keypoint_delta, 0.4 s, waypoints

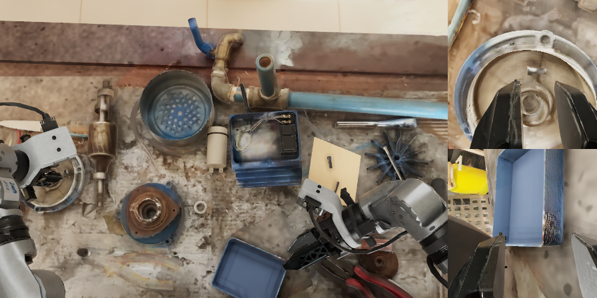R 41 828 75, -81 46 -38, 21 81 55, 41. L -338 820 215, 22 96 17, 42 7 -91, 20. Camera 862, -7 96 29, 100 8 0

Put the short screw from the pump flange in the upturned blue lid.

R515461504496516515508515527 L503525503505499496503498504
